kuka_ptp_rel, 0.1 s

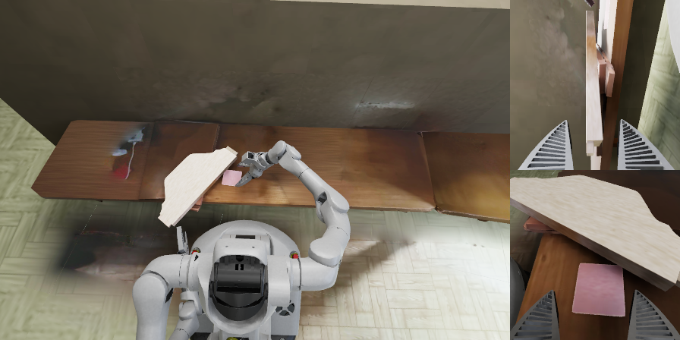R joints 0 -30 -61 -78 13 -29 60, 540 50 59, 1 62 -78, 100 -3 -1, 106. L joints 113 3 6 -101 74 14 52, 235 302 50, 96 27 -5, -4 -6 -100, 71. Camera -99 -22 1349, 46 -1 -89, 2 -100 2

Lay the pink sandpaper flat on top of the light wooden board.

R: PTP_REL {A1 0.73, A2 0.04, A3 -1.81, A4 0.73, A5 1.31, A6 0.66, A7 -1.08}
R: GRIP(107.6)
L: GRIP(71.6)
